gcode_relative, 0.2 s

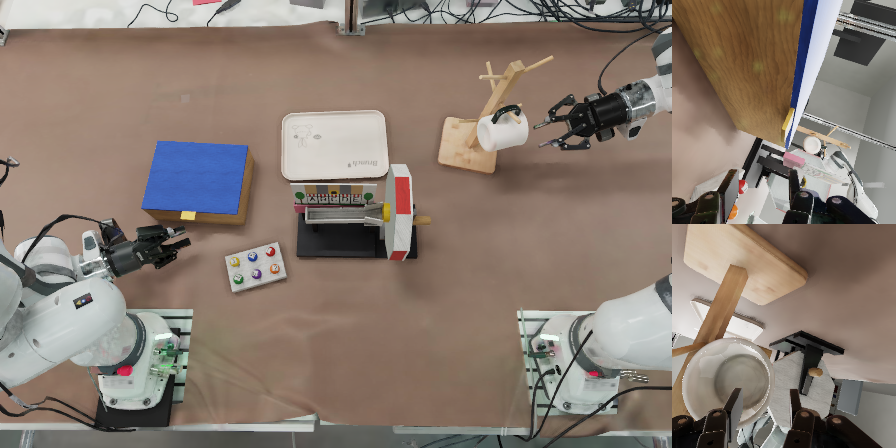R 483 -466 177, -19 91 -38, -90 -31 -30, 40. L 252 425 89, 44 -88 -20, 39 -1 92, 42. Camera -43 27 1046, 32 1 -95, 0 -100 -1

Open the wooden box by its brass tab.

T1 G91 G1 X0.1 Y0.5 Z-1.1 A0.1 B0.2 C0.1 S39.8
T2 G91 G1 X-0.7 Y0.3 Z-0.4 A0.1 B0.1 C0.1 S42.5
